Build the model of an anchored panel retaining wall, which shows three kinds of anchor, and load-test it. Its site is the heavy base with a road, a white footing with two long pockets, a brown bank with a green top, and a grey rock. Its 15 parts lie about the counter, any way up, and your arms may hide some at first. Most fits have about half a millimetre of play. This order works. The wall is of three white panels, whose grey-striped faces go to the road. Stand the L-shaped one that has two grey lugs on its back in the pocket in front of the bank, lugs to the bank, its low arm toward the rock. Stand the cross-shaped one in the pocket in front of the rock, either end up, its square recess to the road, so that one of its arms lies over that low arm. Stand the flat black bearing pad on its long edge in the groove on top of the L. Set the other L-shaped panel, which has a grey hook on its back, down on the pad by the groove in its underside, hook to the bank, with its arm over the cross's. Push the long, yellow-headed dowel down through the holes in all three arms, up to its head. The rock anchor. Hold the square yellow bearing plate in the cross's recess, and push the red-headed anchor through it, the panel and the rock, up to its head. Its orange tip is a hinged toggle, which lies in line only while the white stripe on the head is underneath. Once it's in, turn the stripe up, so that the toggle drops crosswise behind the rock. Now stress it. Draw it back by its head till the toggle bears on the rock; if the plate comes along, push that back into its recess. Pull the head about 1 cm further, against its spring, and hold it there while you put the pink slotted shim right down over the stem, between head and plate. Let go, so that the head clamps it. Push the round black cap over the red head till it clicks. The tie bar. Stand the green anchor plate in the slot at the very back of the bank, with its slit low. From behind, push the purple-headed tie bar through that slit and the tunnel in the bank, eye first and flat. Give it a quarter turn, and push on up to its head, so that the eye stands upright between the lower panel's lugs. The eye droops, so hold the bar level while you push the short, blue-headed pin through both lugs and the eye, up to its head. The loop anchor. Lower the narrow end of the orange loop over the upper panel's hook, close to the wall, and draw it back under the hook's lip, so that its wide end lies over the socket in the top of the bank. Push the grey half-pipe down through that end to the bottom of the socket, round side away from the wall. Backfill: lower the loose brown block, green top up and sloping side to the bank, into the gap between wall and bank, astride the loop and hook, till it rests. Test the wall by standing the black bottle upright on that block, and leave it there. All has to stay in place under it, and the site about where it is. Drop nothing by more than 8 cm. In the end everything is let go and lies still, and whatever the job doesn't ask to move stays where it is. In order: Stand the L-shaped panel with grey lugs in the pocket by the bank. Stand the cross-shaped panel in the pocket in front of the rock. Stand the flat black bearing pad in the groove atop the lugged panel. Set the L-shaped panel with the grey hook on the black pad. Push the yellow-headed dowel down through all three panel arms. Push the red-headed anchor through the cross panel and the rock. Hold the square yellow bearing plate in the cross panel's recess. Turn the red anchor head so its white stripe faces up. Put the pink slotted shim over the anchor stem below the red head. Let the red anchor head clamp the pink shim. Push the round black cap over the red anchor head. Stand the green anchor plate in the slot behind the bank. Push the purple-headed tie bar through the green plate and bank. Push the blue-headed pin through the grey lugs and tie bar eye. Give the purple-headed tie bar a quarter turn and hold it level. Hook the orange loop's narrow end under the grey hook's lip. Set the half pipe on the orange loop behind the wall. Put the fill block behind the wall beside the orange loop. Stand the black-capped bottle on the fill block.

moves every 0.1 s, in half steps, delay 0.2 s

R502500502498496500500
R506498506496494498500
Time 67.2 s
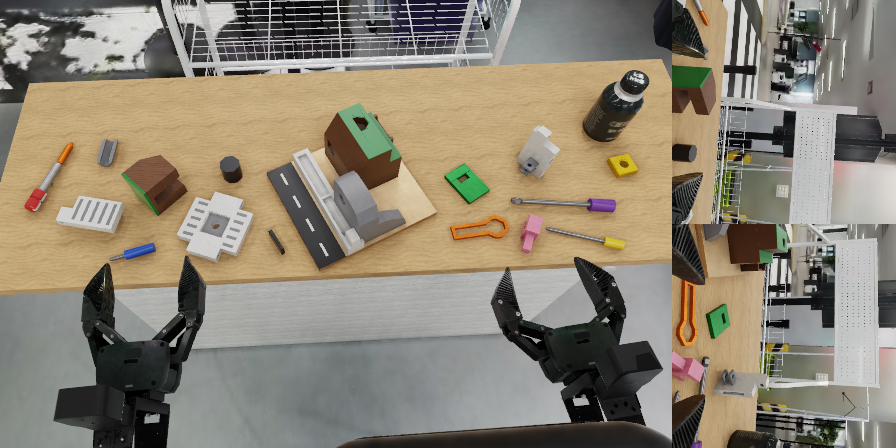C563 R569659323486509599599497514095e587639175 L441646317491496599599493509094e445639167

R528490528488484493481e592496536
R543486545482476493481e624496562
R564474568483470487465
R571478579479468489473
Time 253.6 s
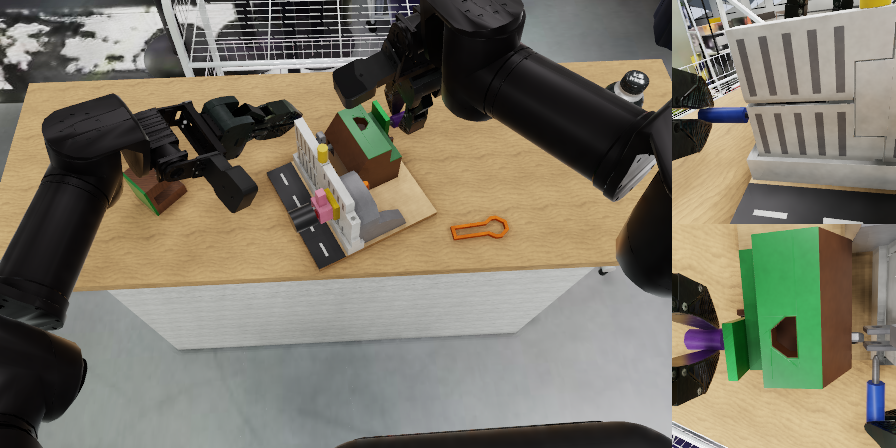C563 R527668385496597523456478587020e571590296 L485667386566549557455587478011e428616274

R488502495
R492500497
R492500497
R492502495
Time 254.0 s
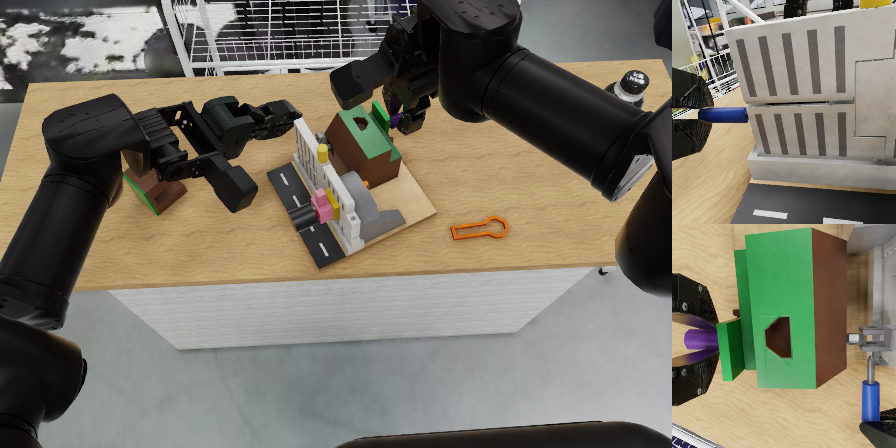C563 R526668384496597523456478587020e570590296 L485667386566549557455587478011e428616274

R492500497
R492500497
R494500498
R494500498
R496500498
R496500498
hold
R496500498498500500515
R496500498498500500515
R506500502500502500511
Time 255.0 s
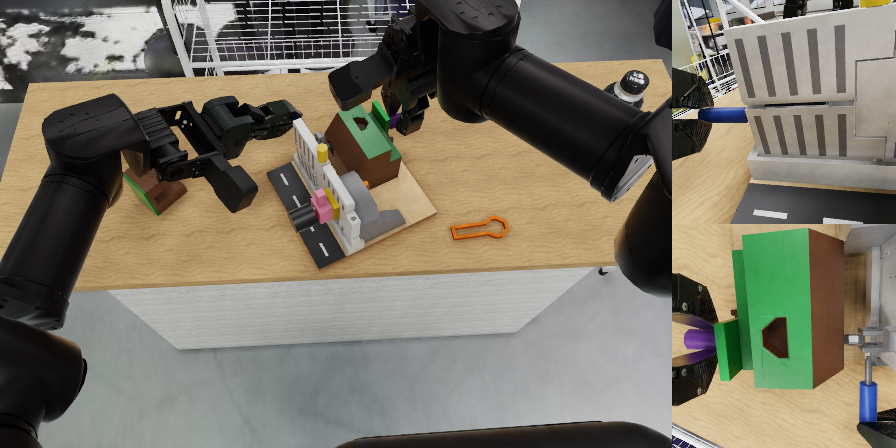C563 R525668384496597522455478587021e570590296 L485667386566549557455587478011e428616274

R512500505500502500505
R506500504
hold
hold
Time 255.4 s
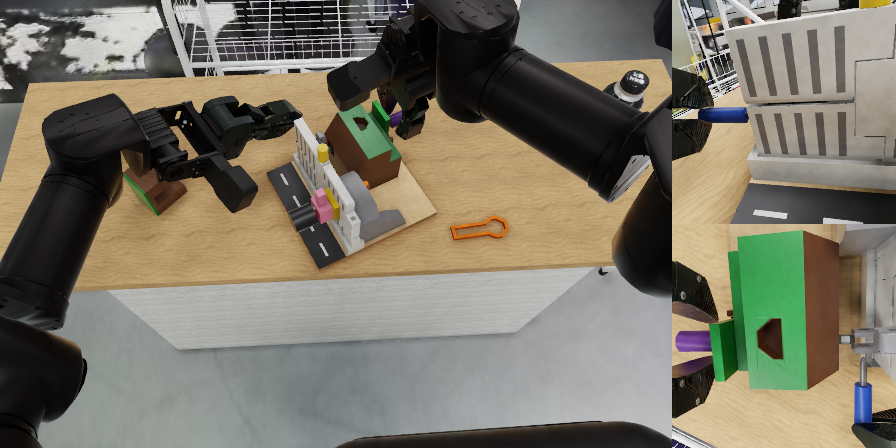C563 R525668384495598522455479587034e570590296 L485667386566549557455587478011e428616274

R500478494
R503458490502500500500
R509454493519498511500
R513466491533496522500
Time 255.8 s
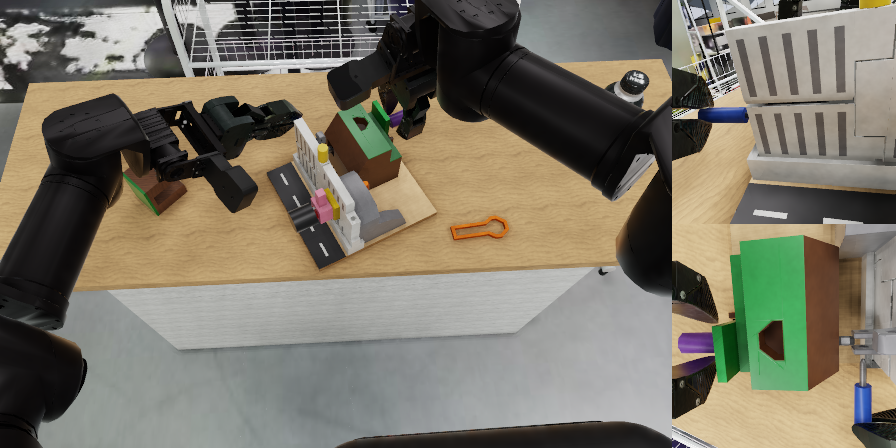C563 R525666383496598522456479587034e574590295 L485667386566549557455587478011e428616274

R517488481538496527500
R508502476544494529500
R507516478544492531500
R505522482540494529500
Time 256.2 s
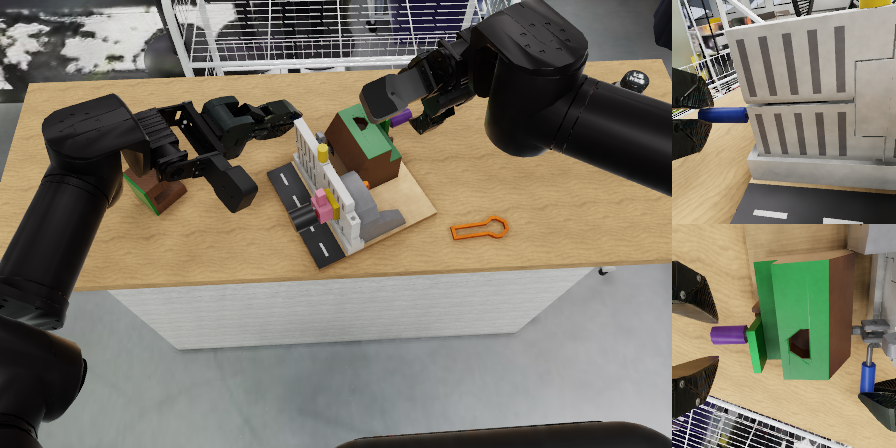C563 R529659383481587546461450578034e597591291 L485667386566549557455587478011e428616274

R500526494532496524500
R494530502525496520500e524554468
R500518504513498509500e509534483
R504512500
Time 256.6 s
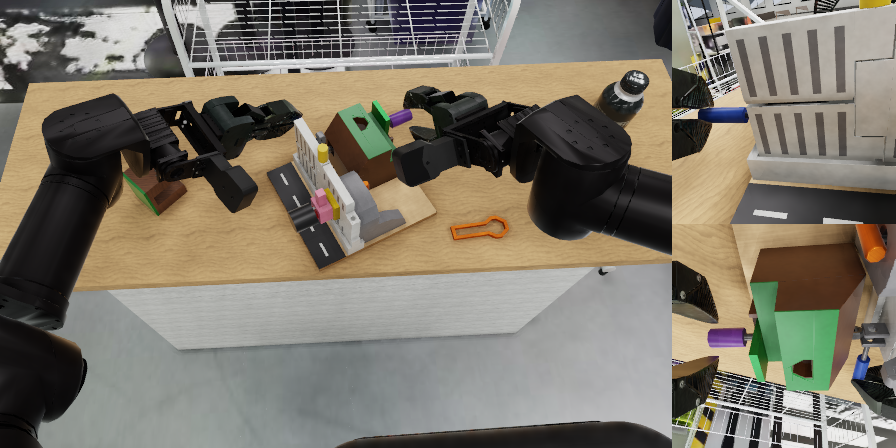C563 R530663382464565567471424558034e613600282 L485667386566549557455587478011e428616274

R502496504
hold
hold
R500500506508502501500
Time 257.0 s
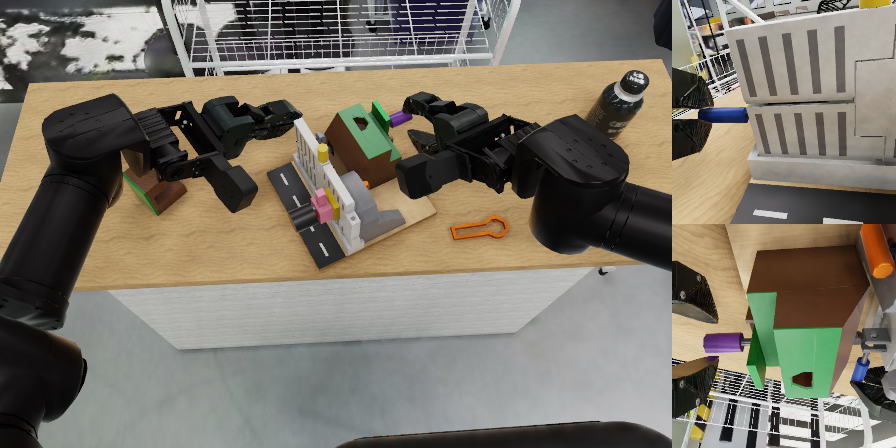C563 R530665382462562569473421555034e614604280 L485667386566549557455587478011e428616274

R499504512516502501500
R494512506516500501500
R496516506514500501500
R497514508508500501500
R495516508
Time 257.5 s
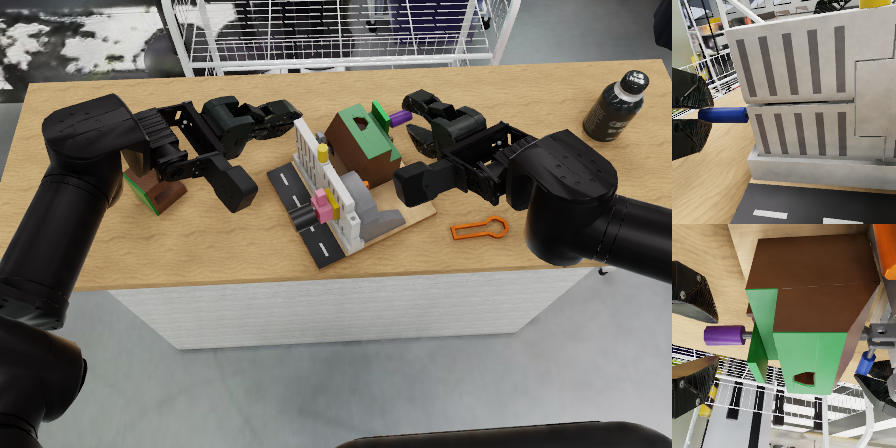C563 R529664385462553576474415546034e613607280 L485667386566549557455587478011e428616274

R493510510
R495510508
R500506504500500500466
R498504500498500500466
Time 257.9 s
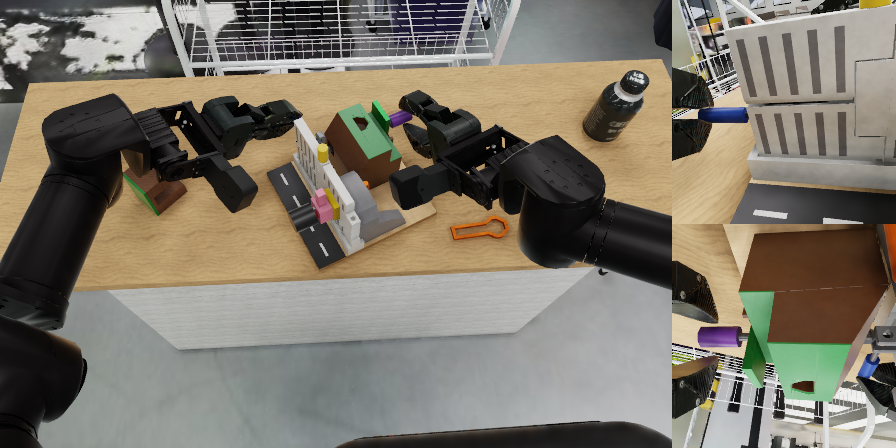C563 R529666387462551577474414544034e612608280 L485667386566549557455587478011e428616274

R498504498498500500476
R498504498500500500482
R498504498500500500482
R498502498500500500482
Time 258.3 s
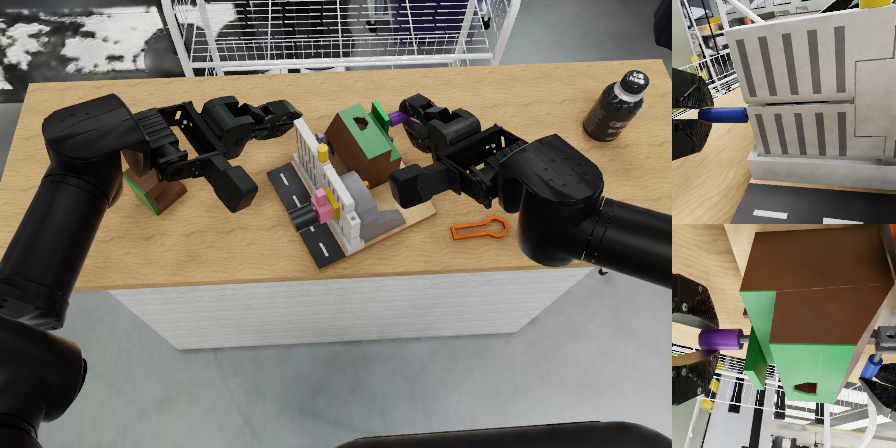C563 R529667387462551577474414544020e611608280 L485667386566549557455587478011e428616274

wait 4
R498502498486500495490
R500502498472500492490
R500500500466498492490
R500500502469498490490
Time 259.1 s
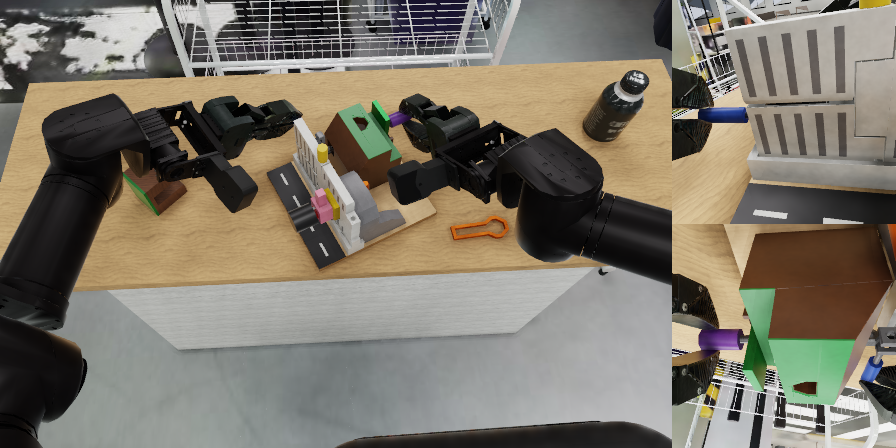C563 R529667387464557574473418550020e610607281 L485667386566549557455587478011e428616274

R498498502482500493490
R498496502
R500498500
R498498500
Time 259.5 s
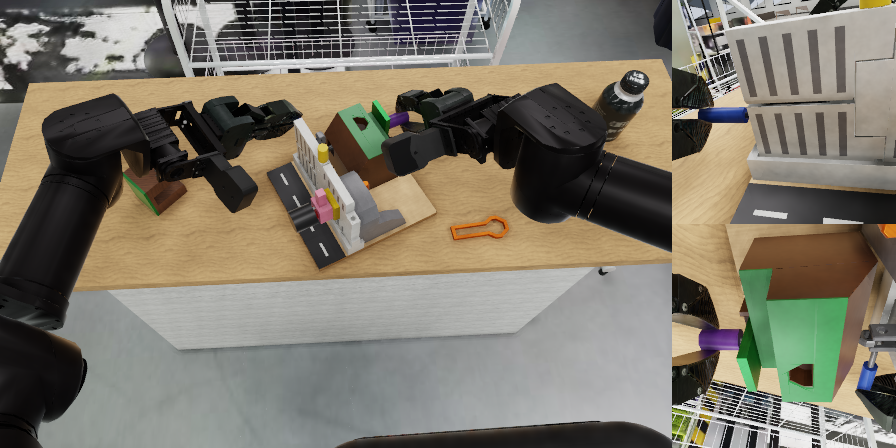C563 R528667386466571562468429563020e607602285 L485667386566549557455587478011e428616274

R496498498
R494498498
R496498500
hold
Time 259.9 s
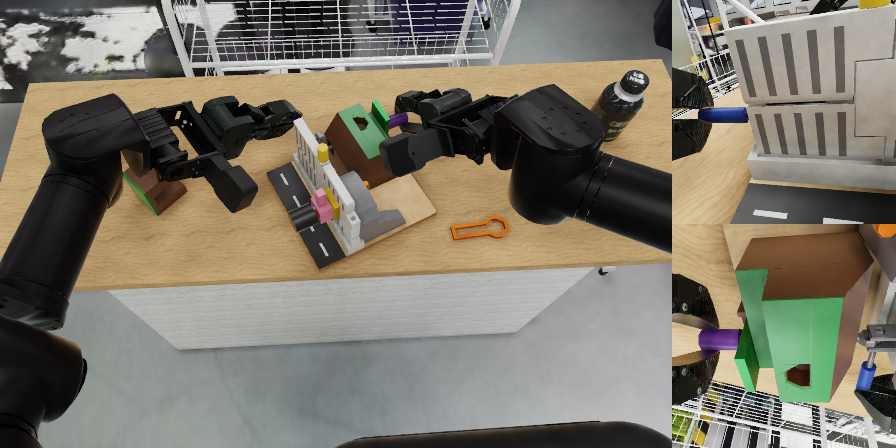C563 R527668386467571562468429563020e606602285 L485667386566549557455587478011e428616274

hold
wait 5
R498498500
R494498498
R490498495
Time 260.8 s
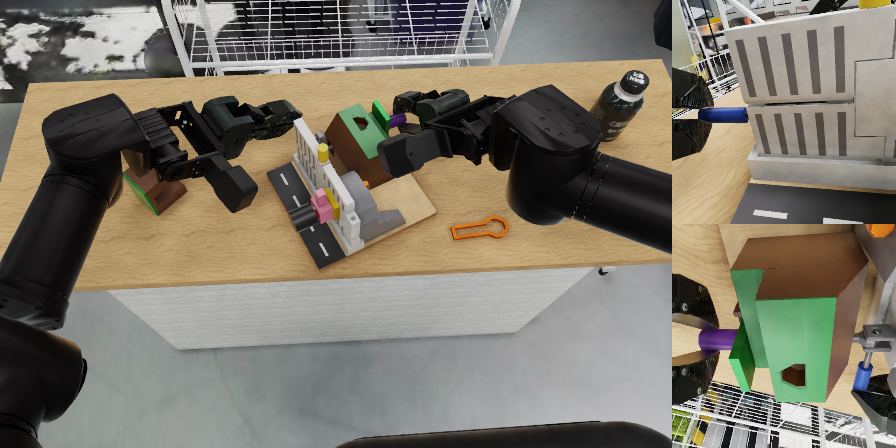C563 R527668386467571562468430563020e606602286 L485667386566549557455587478011e428616274

R486498495
R488500495
R494500498
hold
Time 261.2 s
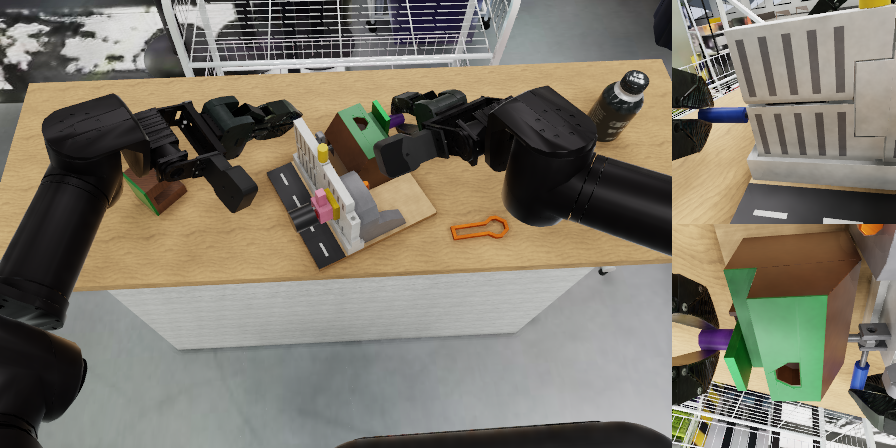C563 R526667385467571562468430564020e606602286 L485667386566549557455587478011e428616274

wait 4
L500500500498502498490
L502500494
L505502490
L507504488
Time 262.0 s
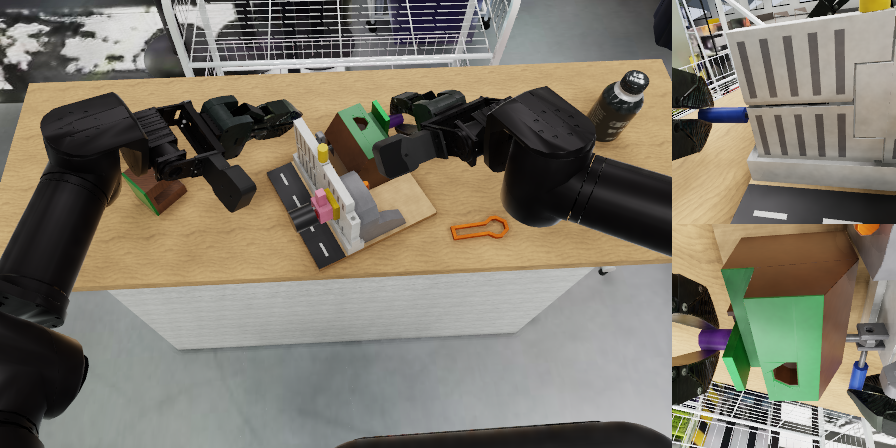C563 R525667385467571562468430563019e605602286 L485666386567549556455587478011e428615274

L507504490
L505502492
L505502492
L505502492
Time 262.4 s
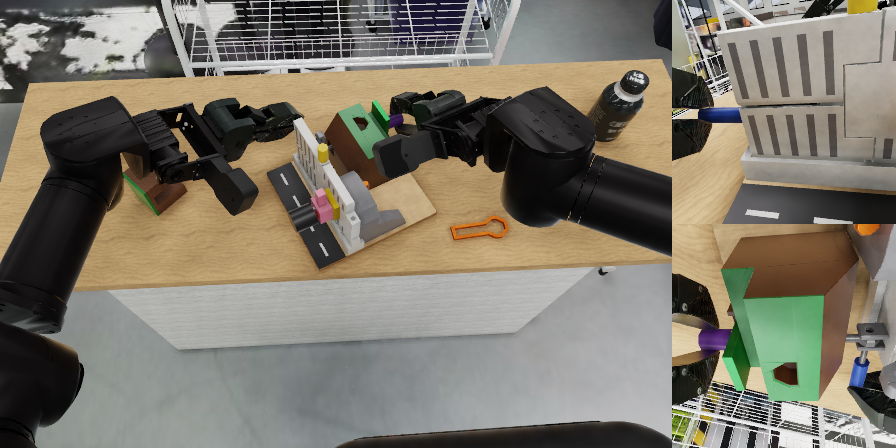C563 R525667385467571562468430563019e605602286 L486666385567549556455587478011e426617273

L505502490
L507502486
L509502485
L509502485
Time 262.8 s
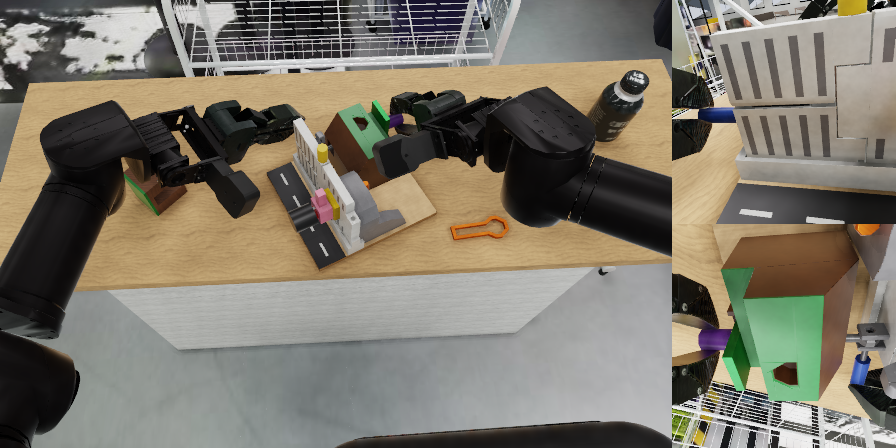C563 R525667385467571562468429563019e605602286 L486666383567549556455587478011e425618271

L509502485
L509504487
L507504488
L505502490
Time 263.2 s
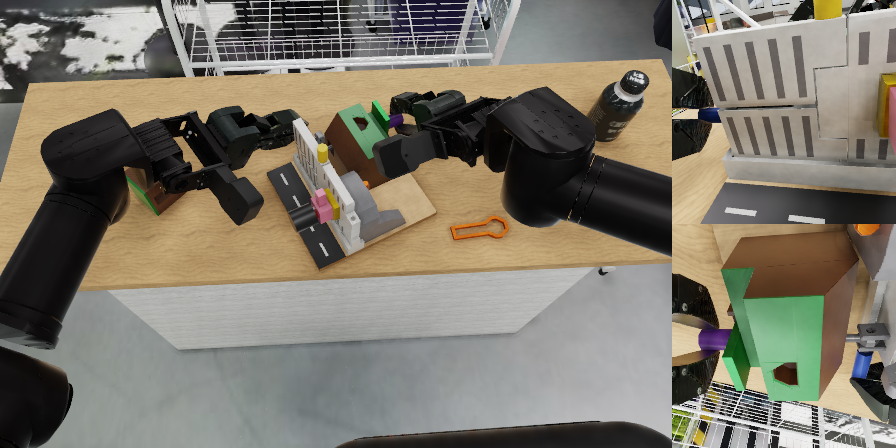C563 R525667385467571562468429563019e605602286 L488666381567549556455587478011e423620268

L505502490
L505502492
L502502496
L502504496
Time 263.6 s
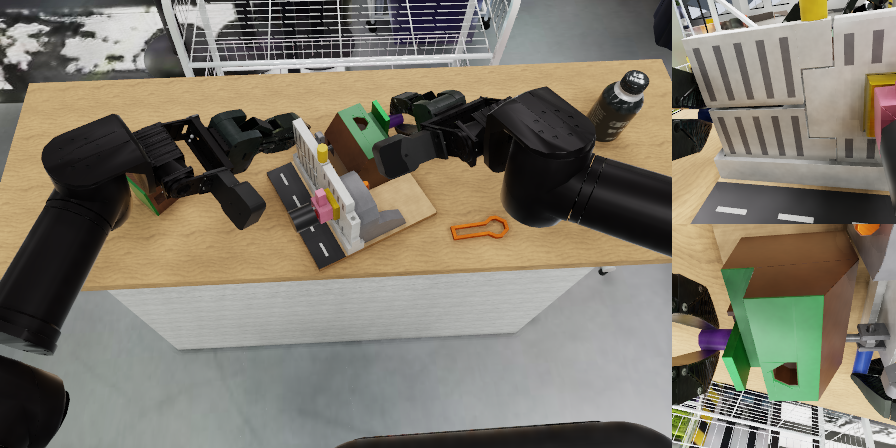C563 R525667385467571562468429563019e605602286 L489666380567549556455587478011e422621267

L502504496
L502502496
L502502496
L502504496
L502502496
L502502496
R500500500500500500516 L502502498500500500514
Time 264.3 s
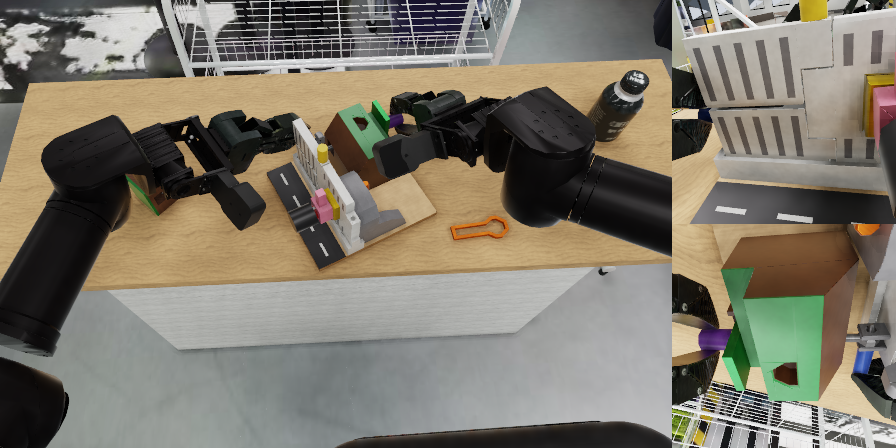C563 R525667385467571562468429563019e605602286 L489666379567548556455587478011e422621267

R500500500500500500516 L500500502500500500513
R500500500500500500513 L500500502500500500510
R510500505500502500506 L498498504
R517484489 L490492499
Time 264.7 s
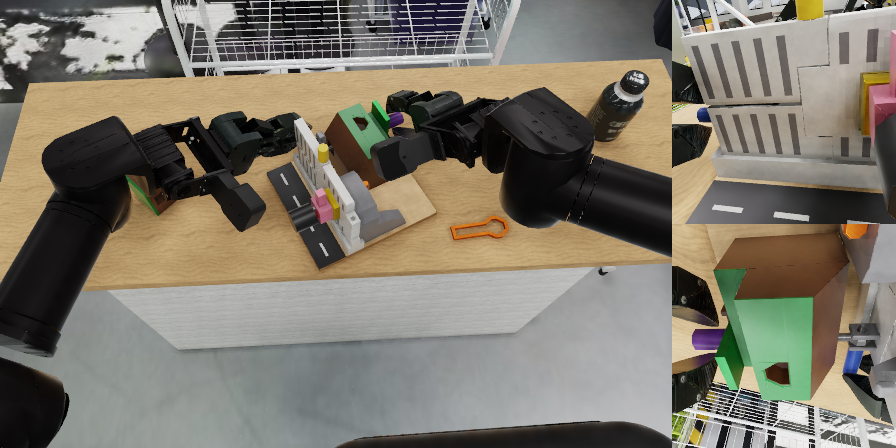C563 R524667384466571562468429563030e606602286 L489667379567549556455587478020e422622266

R524466474 L482486493
R537454452490500505500 L473482488
R548450439477498513500 L471480486
R576460437467500518510 L463476484
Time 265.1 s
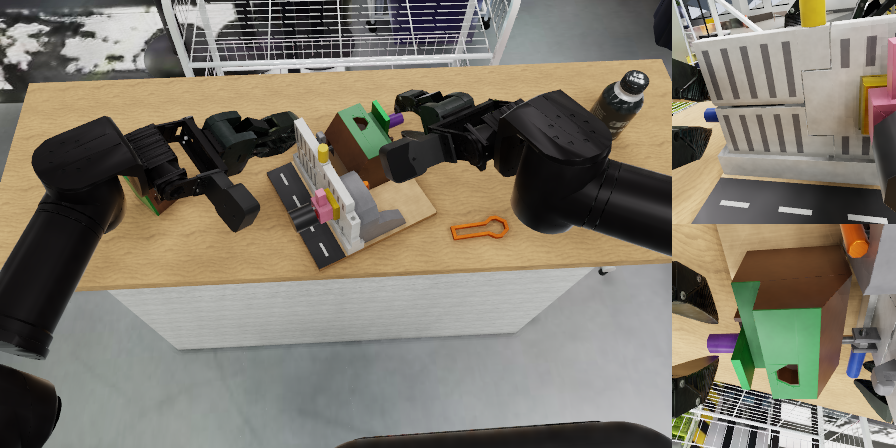C563 R528664380466572561469431565033e611601283 L486665378567549556455587478022e420621265

R591474434460500521510 L459474481
R604492437458500521514 L459470477502496502500
R604504439456500523510 L462464473504494502500
R608516439452502523512 L472462474
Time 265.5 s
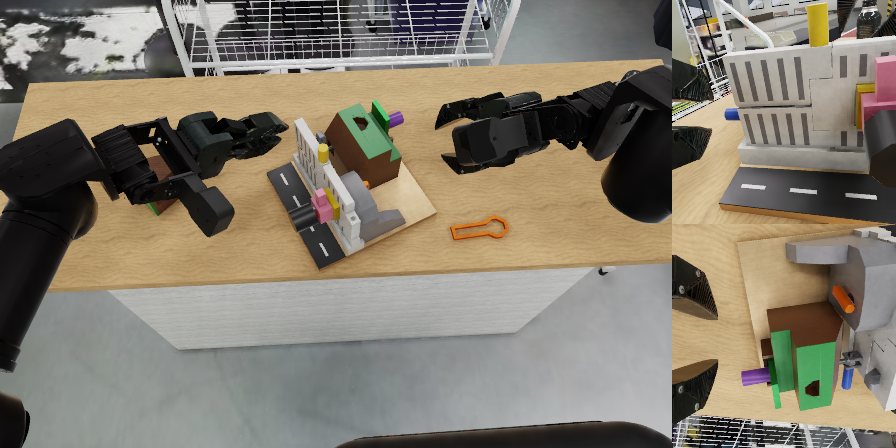C563 R543658365455580540476446581042e625595274 L479660374567549556455587478022e414620260

R610522441452502523509 L478464476502496502500
R602534443450502523508e509526479 L483470483502494504500
R594544442448502523505e494538494 L487474485502496502500
R553550457459504519500 L495484492
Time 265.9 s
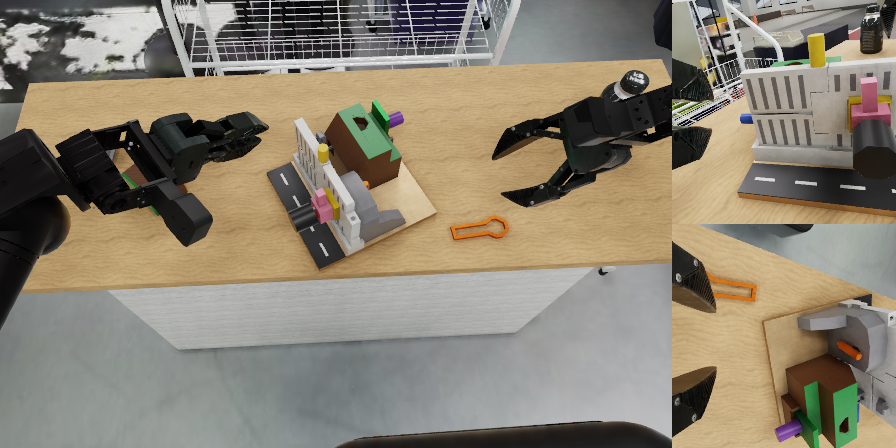C563 R563661350440579510482475595054e633595266 L473653368564549559454586477022e407619253

R522552473469504514500 L496494500
R501530486483500509500
R506514496494502502500
R504500500 L498500502
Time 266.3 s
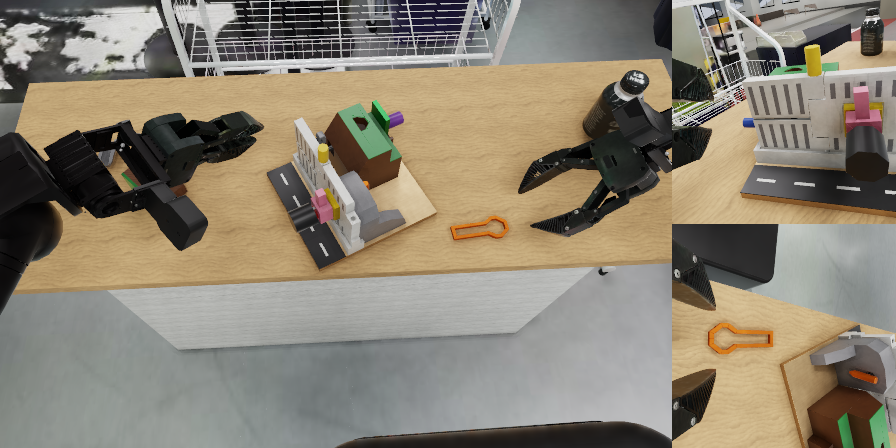C563 R571670342430571490485499599058e630602267 L472651367563549560454586478022e404618251

L498500502
hold
R490514497
R478526497
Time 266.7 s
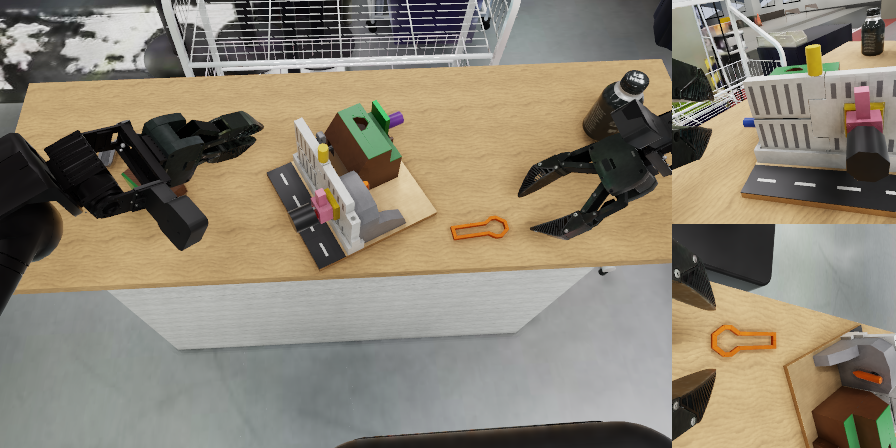C563 R572671342430570489485500599058e629603267 L472651367563549560454586477022e404619251

R478524495
R482520495
R484518497
R482520495
